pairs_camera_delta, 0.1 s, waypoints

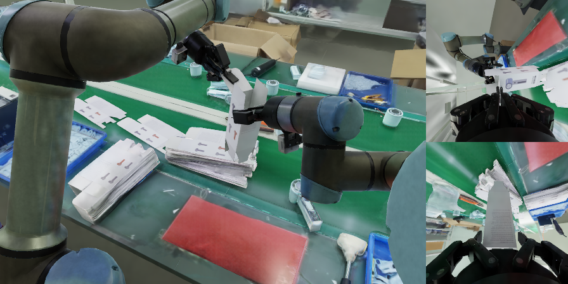R 94 -85 791, -42 -15 89, -89 27 -37, 88. L 52 -169 821, 64 70 -32, -18 54 82, 2. Camera 729, 0 -77 -64

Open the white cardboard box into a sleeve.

R: position x=+3 y=-4 z=-2 rotation rx=+0.3 ry=+0.1 rz=+0.2 grip=-42 | L: position x=+0 y=+0 z=-1 rotation rx=+0.1 ry=+0.0 rz=+0.1 grip=-2
